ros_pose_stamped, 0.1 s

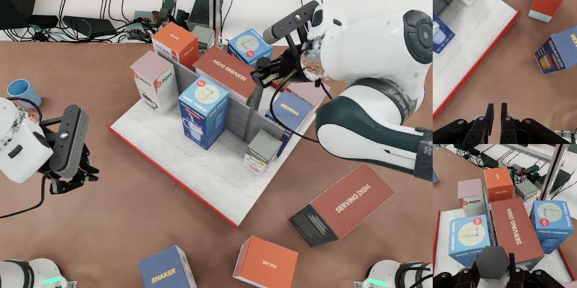R 473 -105 417, 50 44 -75, 66 -75 0, 38. L 224 276 362, 0 -28 -96, -100 -2 0, 14. Camera 23 10 926, 44 -1 -90, 0 -100 2
right_pose: {position: {x: 0.4732, y: -0.1051, z: 0.4169}, orientation: {x: -0.875, y: -0.328, z: -0.334, w: 0.125}}
right_gripper: {position: 0.0381}
left_pose: {position: {x: 0.2238, y: 0.2759, z: 0.3616}, orientation: {x: 0.707, y: -0.694, z: 0.100, w: 0.098}}
left_gripper: {position: 0.0138}

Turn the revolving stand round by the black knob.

right_pose: {position: {x: 0.4332, y: -0.0476, z: 0.4191}, orientation: {x: -0.858, y: -0.369, z: -0.324, w: 0.152}}
right_gripper: {position: 0.0274}
left_pose: {position: {x: 0.2238, y: 0.2760, z: 0.3615}, orientation: {x: 0.707, y: -0.693, z: 0.100, w: 0.098}}
